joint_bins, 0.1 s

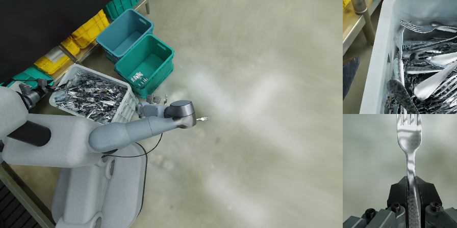R joints 19 22 -108 119 111 2 63, 320 -402 205, 33 -36 -87, -15 -93 33, 9. L joints 105 -46 -57 -126 -45 36 7, 415 339 374, 78 -20 -60, -24 -97 1, 101. Camera -36 -482 1365, 25 1 -97, 5 -100 0

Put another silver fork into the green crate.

135 132 132 130 132 120 132 0 128 128 128 128 128 128 128 255
